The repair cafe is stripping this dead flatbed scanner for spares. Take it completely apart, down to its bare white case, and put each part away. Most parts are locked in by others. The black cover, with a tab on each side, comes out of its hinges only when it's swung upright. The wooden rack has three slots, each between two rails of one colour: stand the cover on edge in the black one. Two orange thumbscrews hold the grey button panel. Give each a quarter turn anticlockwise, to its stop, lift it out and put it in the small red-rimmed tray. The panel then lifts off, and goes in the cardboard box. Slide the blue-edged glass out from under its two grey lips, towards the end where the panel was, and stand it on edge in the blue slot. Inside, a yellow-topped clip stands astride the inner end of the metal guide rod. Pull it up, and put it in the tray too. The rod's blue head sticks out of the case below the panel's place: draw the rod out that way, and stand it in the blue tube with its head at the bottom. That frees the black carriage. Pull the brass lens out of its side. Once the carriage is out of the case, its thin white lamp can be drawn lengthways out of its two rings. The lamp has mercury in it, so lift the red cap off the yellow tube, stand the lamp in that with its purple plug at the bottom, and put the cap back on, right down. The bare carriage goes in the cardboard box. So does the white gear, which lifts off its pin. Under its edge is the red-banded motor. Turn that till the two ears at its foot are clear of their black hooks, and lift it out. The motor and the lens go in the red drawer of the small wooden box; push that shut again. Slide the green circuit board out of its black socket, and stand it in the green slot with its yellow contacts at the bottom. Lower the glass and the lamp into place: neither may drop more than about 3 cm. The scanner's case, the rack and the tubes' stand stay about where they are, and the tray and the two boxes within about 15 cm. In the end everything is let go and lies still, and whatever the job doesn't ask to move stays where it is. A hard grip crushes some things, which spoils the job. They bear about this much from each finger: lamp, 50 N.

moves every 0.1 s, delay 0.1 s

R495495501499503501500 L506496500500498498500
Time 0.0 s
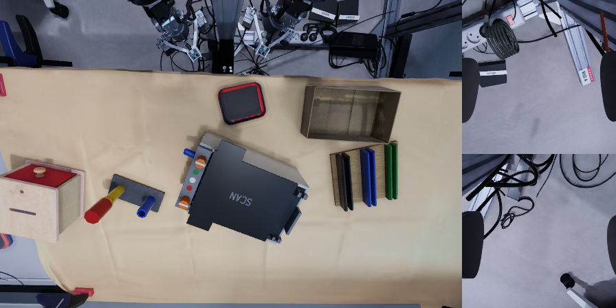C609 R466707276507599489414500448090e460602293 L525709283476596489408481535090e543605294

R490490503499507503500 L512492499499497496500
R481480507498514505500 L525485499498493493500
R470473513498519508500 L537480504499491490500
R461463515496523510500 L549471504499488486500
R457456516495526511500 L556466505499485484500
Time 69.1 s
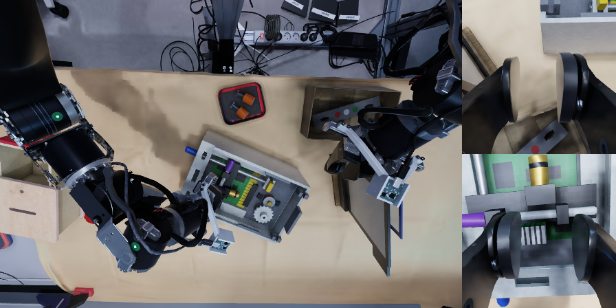C609 R497609186539590481453502412036e441574235 L550598207470558425408501538025e592583287

R532497492502493507500e528474476
R512497494500497504500
R502498496
hold
hold
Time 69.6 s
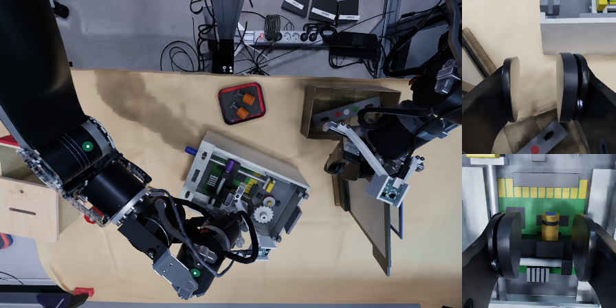C609 R507609183532594486461500408036e453567226 L550598207470558424408501538025e592583287

hold
R499507499501500503500
R499514498502500505500
R501518498502499505500
R503519499502499504500e510494495
R502518500501499503500e505495496
R500515499
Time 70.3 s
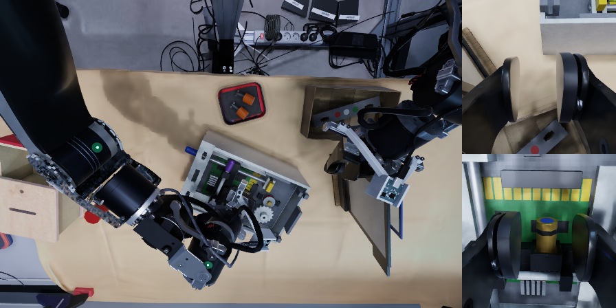C609 R507616183526596489461500408036e456566225 L550598207470558424408501538025e592583287

R501507499
R501503501
R502501501501500500464
R501501501501500500464
R501501501500499500478
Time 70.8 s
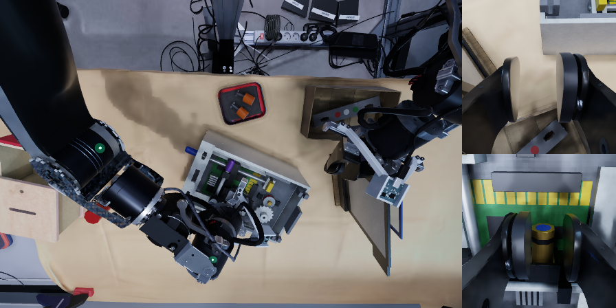C609 R507618182524596489460499408019e457566225 L550598207470558424408501538025e592583287

R501501501500499500484
R501501501500500500484
R501500501500500500484
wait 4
R503500499
R506500497
R509500496
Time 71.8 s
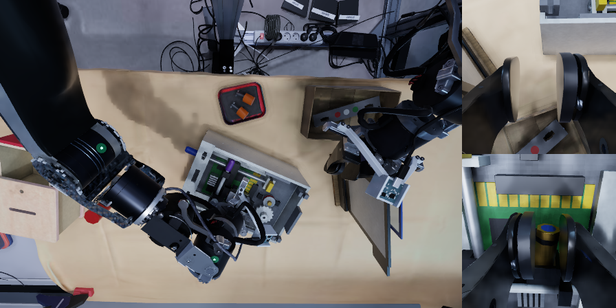C609 R508619182525596489461499408017e458566225 L550598207470558424408501538025e592583287

R510500495
R512500495
R512500495
R508483497
R504466499
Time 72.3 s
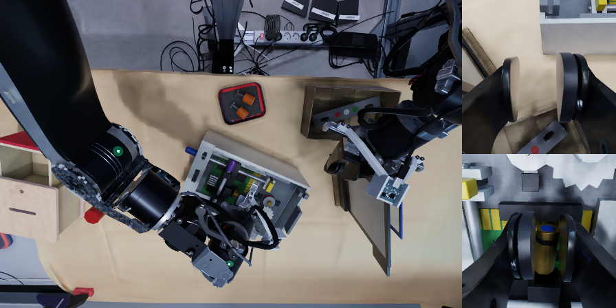C609 R512618181524596490461500408016e462564224 L549598207470558424408501538025e592583287

R485460498499503499490
R468463498499507497490
R440484499500513498490e441489506 L498494496503499500500
R428500501500516499490e433493514 L495488493505497499500
R419508503500517501490 L491476485506496499500
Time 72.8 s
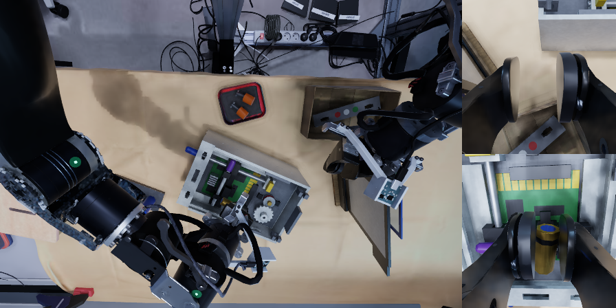C609 R502605182527595488453502412016e450560224 L549598207471562427407500537025e592583283

R421508505501517499490 L488468481508495500500
R422510507501518499490 L487463477506495500500
R422508506500519499490 L487462476505495500500e498469437
R423507507500521500490 L489466478505495500500e510451446
R422506508501522501490 L495468480505496497500
